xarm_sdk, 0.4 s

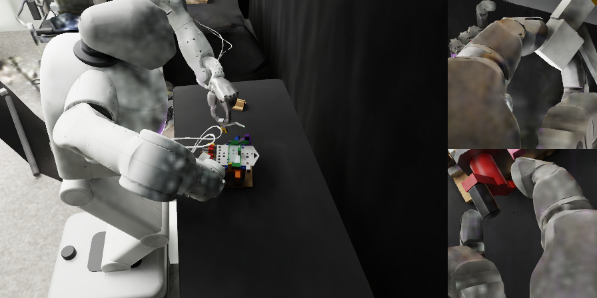R 279 -116 165, 38 82 -43, 86 -14 50, 38, tips -49 -72 199, -46 -118 199, -24 -78 97, -5 -82 91, 16 -87 80. L 361 103 219, -9 -61 -79, 80 -52 31, 19, tips -43 80 195, -43 108 195, -25 77 99, -5 79 94, 14 83 85. Camera 259 -829 1058, 8 68 -73, 99 -12 0
right.set_servo_cartesian([279.4, -116.0, 165.3, 130.6, -49.2, 122.4])
right.set_gripper_position(343)
right.move_thumb(-48.8, -71.9, 198.6)
right.move_index(-45.7, -118.1, 199.2)
right.move_middle(-24.3, -77.8, 96.6)
right.move_ring(-4.5, -81.7, 91.4)
right.move_little(16.2, -87.3, 80.5)
left.set_servo_cartesian([360.6, 102.8, 218.7, 158.6, 32.0, 45.2])
left.set_gripper_position(174)
left.move_thumb(-43.4, 80.3, 194.7)
left.move_index(-42.9, 108.4, 194.8)
left.move_middle(-25.3, 76.8, 99.4)
left.move_ring(-5.3, 79.2, 94.0)
left.move_little(13.7, 82.8, 84.6)

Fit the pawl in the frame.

right.set_servo_cartesian([279.0, -115.5, 165.4, 130.6, -49.2, 122.6])
right.set_gripper_position(369)
right.move_thumb(-48.6, -72.3, 198.5)
right.move_index(-45.4, -117.4, 199.1)
right.move_little(16.2, -87.4, 80.4)
left.set_servo_cartesian([348.1, 115.9, 208.1, 157.8, 39.0, 54.1])
left.set_gripper_position(0)
left.move_index(-42.9, 108.3, 194.8)
